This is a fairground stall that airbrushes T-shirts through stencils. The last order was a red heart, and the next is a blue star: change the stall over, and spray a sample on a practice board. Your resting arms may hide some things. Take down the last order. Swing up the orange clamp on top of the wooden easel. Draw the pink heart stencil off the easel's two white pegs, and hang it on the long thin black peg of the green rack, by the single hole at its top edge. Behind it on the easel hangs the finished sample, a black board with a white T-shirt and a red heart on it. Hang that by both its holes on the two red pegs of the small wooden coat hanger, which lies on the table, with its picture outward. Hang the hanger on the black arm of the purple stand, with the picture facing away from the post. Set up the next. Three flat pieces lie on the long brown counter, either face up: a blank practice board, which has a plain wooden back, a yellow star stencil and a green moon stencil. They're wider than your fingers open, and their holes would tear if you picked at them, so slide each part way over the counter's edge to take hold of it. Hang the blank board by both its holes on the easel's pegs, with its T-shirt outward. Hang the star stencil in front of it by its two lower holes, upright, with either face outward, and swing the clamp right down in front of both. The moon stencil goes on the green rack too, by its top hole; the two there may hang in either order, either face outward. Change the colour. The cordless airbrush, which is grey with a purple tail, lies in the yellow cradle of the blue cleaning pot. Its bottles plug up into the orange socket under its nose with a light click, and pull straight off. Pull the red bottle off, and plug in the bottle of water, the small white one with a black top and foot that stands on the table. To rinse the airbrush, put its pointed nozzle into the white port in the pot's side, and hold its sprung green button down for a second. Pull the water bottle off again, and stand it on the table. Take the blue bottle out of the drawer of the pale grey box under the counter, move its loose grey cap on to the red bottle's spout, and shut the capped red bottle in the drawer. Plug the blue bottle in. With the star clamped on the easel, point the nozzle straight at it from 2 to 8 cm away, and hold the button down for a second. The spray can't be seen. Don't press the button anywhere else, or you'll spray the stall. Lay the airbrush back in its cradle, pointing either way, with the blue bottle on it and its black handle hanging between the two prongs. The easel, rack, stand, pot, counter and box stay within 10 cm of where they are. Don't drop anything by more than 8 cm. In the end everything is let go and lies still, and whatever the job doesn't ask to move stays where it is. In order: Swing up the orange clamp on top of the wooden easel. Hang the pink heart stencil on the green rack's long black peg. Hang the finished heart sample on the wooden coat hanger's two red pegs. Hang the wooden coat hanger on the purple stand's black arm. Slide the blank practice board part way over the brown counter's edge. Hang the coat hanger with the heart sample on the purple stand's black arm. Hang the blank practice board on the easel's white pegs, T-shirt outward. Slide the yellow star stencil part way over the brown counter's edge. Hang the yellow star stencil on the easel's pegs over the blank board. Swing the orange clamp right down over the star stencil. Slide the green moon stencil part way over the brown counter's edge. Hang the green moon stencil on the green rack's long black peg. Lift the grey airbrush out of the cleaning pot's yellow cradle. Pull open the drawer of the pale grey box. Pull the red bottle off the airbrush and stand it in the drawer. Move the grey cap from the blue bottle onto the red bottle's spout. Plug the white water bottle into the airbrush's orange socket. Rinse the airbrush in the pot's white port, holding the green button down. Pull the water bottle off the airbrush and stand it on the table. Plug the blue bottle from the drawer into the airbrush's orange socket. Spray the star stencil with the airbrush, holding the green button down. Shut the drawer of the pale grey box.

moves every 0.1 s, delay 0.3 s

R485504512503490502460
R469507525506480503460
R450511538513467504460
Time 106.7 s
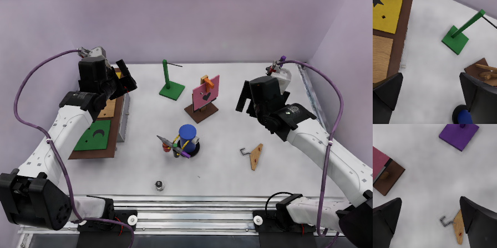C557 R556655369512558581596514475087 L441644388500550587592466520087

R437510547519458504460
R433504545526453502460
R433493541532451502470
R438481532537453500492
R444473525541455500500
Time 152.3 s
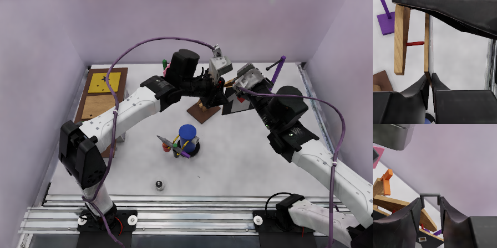C557 R540618376462490592572435523028 L532640361590538521528484406005

L498502507
L498502508
L498502505
L499501503
hold
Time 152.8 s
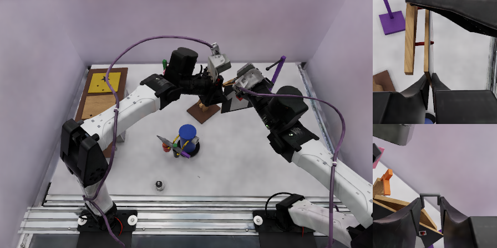C557 R540618376462490592572435523028 L532640363590538521529483406005

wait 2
L499502502502501502496
L498503504502501503496
L498503503502501502496
L498504502
L498503501
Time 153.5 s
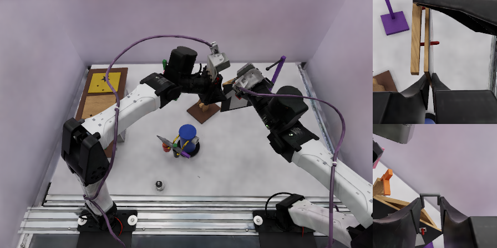C557 R540618376462490592572435523028 L532640365590538521528484406005

L498503500
L498503500
L498503500
L498503499499500501530
L499503499499500501530
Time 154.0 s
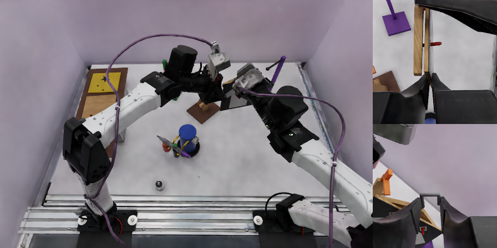C557 R540618376462490592572435523028 L531640365590538521528486405005

L493499494499500501526
L486495490
L481491489
L477487488499500500500
L476486490
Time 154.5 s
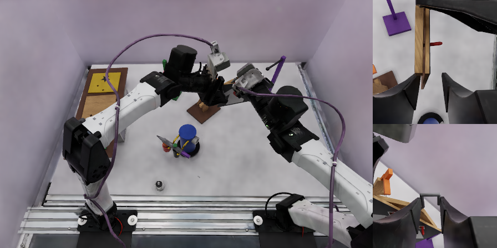C557 R540618376462491592572435524028 L531640366590538521528486405034

L477491492498500500500
R509502515500506501490 L483497493
R518503529499513501490 L489502492497500502500
R527514545497519501490 L494504491
R533519553497524501490 L496502491
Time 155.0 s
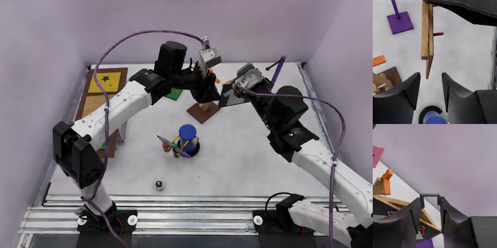C557 R540618376462491592572435524029 L525636366590537522528486405034

R533520554499524503490 L496501491
R531517554502524504490 L496501492
R517510553506520506490 L497500492
R506504553509516508490 L498498494
R498492550515514509490 L500498496
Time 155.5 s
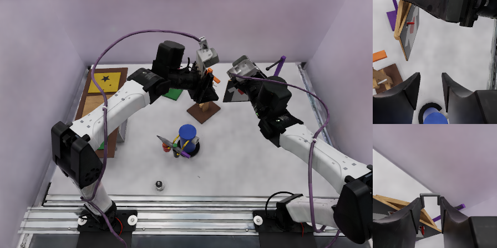C557 R549632393482503598574434515029 L523637365590539521529484406034

R496482547519513509490
R506481542520515507490
R517483539519518505490 L500502501
R533494530515524498490 L500502501
R544506525511529493490
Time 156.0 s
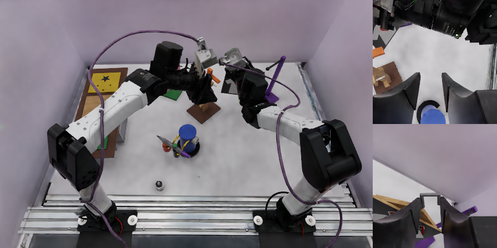C557 R551643413500500600577436500029 L522636364590539521529484406034

R547508514507532489490
R543505506505532487490
R531496495504526490490
R522488489505519494490
R518484487505511498490
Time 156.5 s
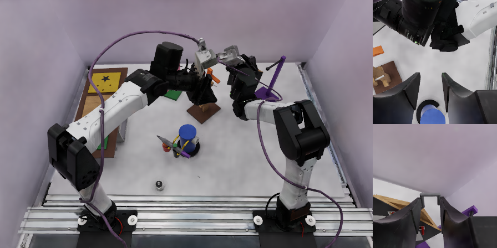C557 R561650424526490596569432474028 L522637364590539521529484406034

R516484489505505500490
R514486488504502500490
R514485485503501500490
R511480486504501501490
R507475490506500501490
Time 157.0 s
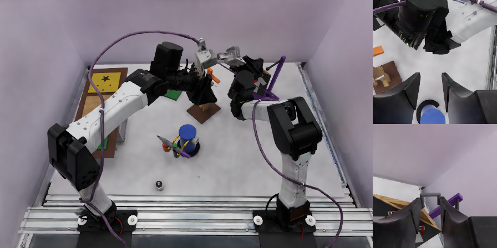C557 R568651422542487590558428462029 L522637364590539521529484406034

R504475493506500501490
R503479495505500501490
R503480495505500501490
R503480495505500501490
R503481495505500501490
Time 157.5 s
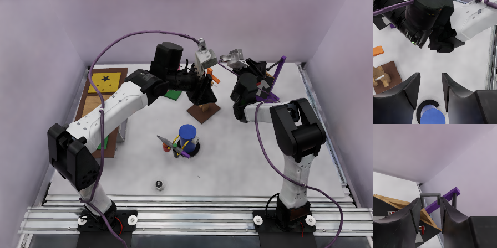C557 R571652420543488590557427463029 L522637364590539521529484406034

R502486496504500501490
R501496498
R500505501
R499509502497500499490
R499507502
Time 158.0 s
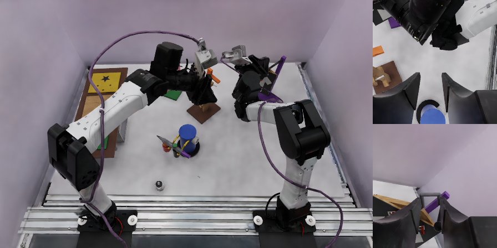C557 R572645418543483589558430458029 L522637364590539521529484406034

R499507502
R499507502
R499507502
R499506502
R499506502
R499506502
R499505502
R499504502
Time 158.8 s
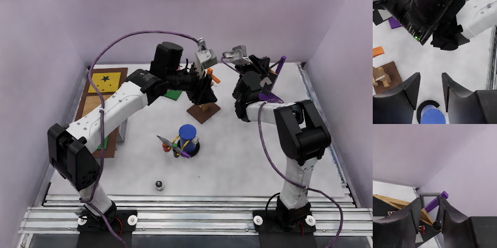C557 R572645418543483589558430458029 L522637364590539521529484406034

R499503501
R499503501
R499502501
hold
hold
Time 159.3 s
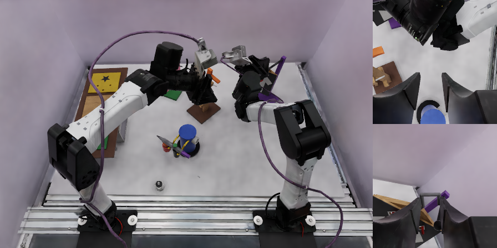C557 R572646418543484589558429459029 L522637364590539521529484406034

hold
hold
hold
R502495497503499500490 L491506516499495502531
R504492494504498501490 L483512530498490505531
R507493492504498501490 L465518544496484507522
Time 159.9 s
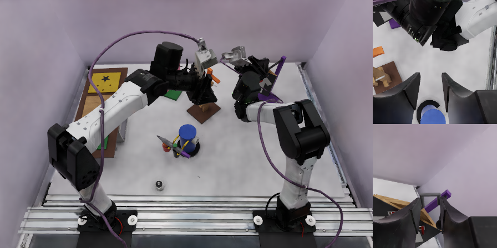C557 R572647419543485589558429460029 L522637364590539521529484406034

R510494490504498501490 L449521555495479509500
R513492488505498501490 L435520556493477509500
R516491486505500502490 L430516552493477509500
R519494486504501502490 L427515546493478508500
R521498487503503502490 L426516542492479508500
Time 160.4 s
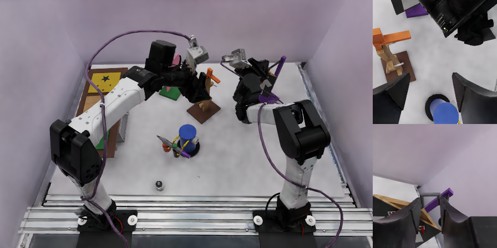C557 R572648418541484590558428462029 L513642376584545531543483411064

R521502488502504502490 L423518536491479508500
R521506489501505502490 L421518533491479508500
R520507490499505502490 L419519526490479508500
R520508490498505502490 L418518521490479508500
R519508491498505502490 L417518516489479507500
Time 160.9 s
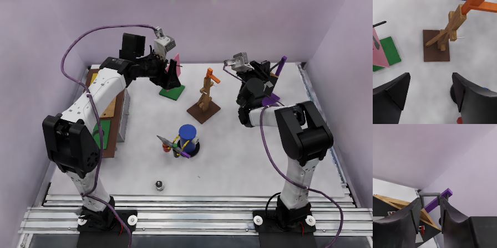C557 R573648416537481591559429462029 L485648395568554550568480429064

R519509491497506502490 L416518512489479507500
R519509492497506502490 L415518506488480506500
R518509492497506502490 L415518501488480506500
R518509492497506502490 L415517495487480505500
R518509492497506502490 L415517490487480505500
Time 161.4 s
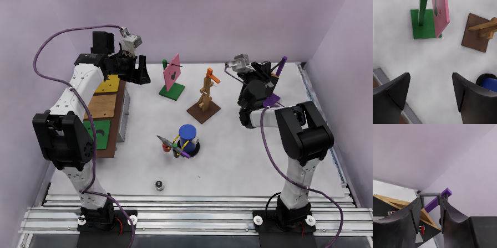C557 R573648416536480591559429461029 L454655404548564560586479453064

R517514494497506503514 L417517484487480504500
R514519497497505504514 L418517480487480503500
R508511488498506503514 L423514475488481501500
R503499478500507502500 L428510473490483500500
R497500473499506501500 L442509477492486500500
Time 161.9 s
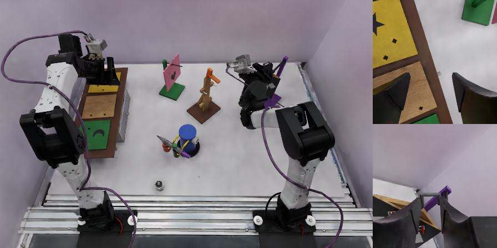C557 R575649415537480591559430460034 L421661405528574562596479481064

R494502470499505501500 L455510482495490500500
R490501473 L476511490497495501500
R486497475502500501500 L489512495499498501500
R482491479504497501500 L497518497
R480488482505494501500 L498521497
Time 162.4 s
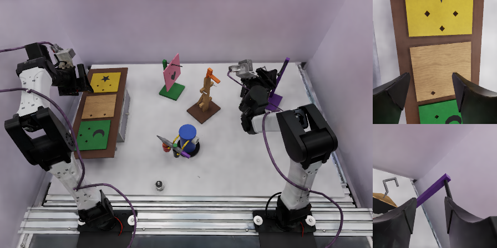C557 R578653408544484588557428459042 L396665398515579560598479504064

R482484488506495501500 L498517498
R485483493507495501500 L497513499
R486482497507496501500 L498511497500500501500
R486482497507495501500 L500511493498500501500
R486483498506495500500 L500505494
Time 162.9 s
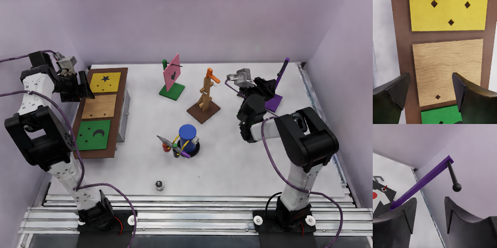C557 R577658402545488588556427461042 L395673397515580558597478505064

R486484498505495500500 L499502494
R487485498505496500500 L499498496
R490487499504497500500 L499496497
R495492500503498500500 L499496497
R498497501 L499496497
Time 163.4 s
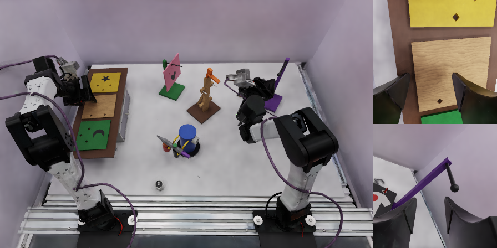C557 R575656401544486588557428460042 L395678396516581557597477506064

R499500502 L499496497
L500496497
L500496497
L500496497
L501497497
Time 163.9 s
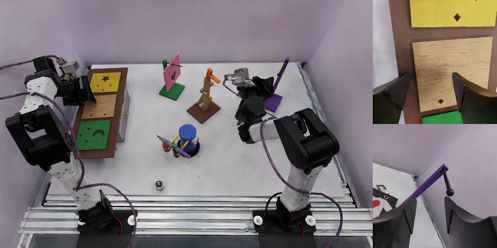C557 R573653401542483589558430459042 L395678396515581557597478506064

L501498497
L501500498
L500502498
L500502499
L500502499
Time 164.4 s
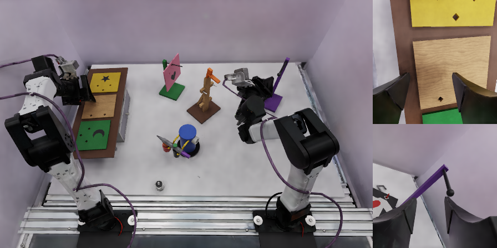C557 R573653401542483589558429459042 L395676395514581557598479505064

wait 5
R501502500
R501502500
R501502500
R501502500
R493498513501496505536 L500502501
R485493526502491510536 L500504501501500499500
R481493538502489516526 L499506501
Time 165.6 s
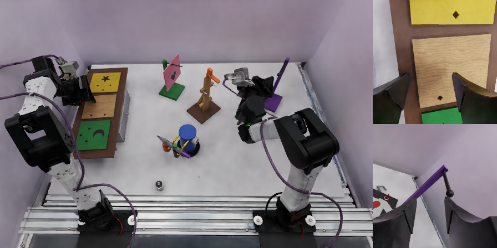C557 R573653401542482589558430459042 L395677395515581556598479505064

R479500543500489521500 L498506502
R488523546493493526500 L497504503
R495544548487497530500 L497503504
R507567545481504534500 L498503504
R516583541478510537500 L499503504
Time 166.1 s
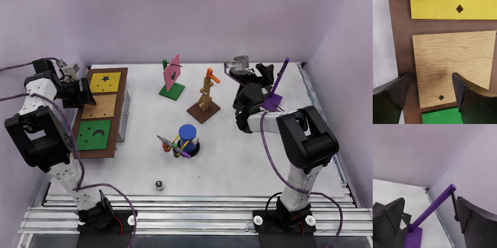C557 R567646411537482591571442460078 L395679393515582555597478507064

R525593531476516538500 L499503504
R531596522476520539500 L500503503
R533592513478522537500 L503502504502501499500
R532586507480522534500 L505501505502502497500
R526569504485518524500 L511495505503500498500
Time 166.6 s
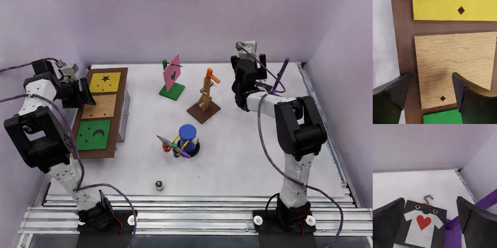C557 R569663430542512590587468463078 L394679394515581556597478506064

R521556503489513516500 L516488505503498499500
R515538504494508508500 L521489506503498500500
R512523507499505503500 L524489505502498500500
R511513508501503501500 L526490507
R511508508502503500500 L526491507503498500500
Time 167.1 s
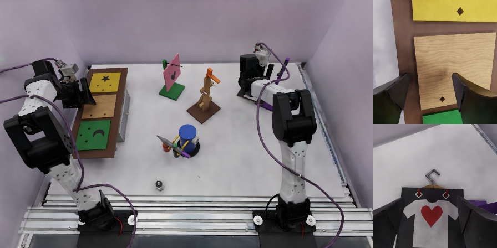C557 R579687435550542575586488450078 L395679394515581557597478507064

R510503508504503500500 L525492506503498500500
R508500507504502500500 L526493506502498500500
R506499506504502500500 L524495507
R505499505503502499500 L523498507501499500500
R505500504503502499500 L519499506
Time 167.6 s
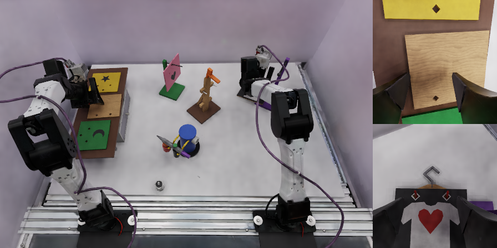C557 R582692437551545574585488448078 L404678394515581557597477507064

R505500503503502499500 L517500505501500501500
R505501503502502499500 L514501504
R505502502 L512502502
R505502500 L510502502
R505500500 L509502501
